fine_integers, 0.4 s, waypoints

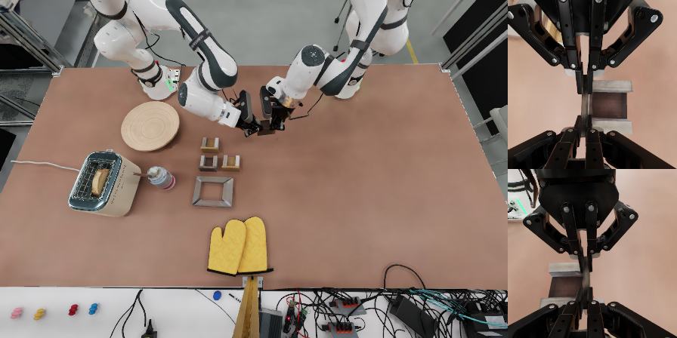R 360 44 185, -8 70 -71, 99 10 -1, 9. L 354 100 183, 4 -26 -97, -99 -12 -1, 9. Camera 828 28 931, -35 -1 -94, 0 100 -1
35977,4429,18495,-16571,-18320,-6784,930,35360,9958,18307,22120,-19637,2997,934

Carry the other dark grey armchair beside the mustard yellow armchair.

38059,-10735,17452,-17576,-17675,-7234,26,38223,-5225,16718,20903,-20784,2642,0
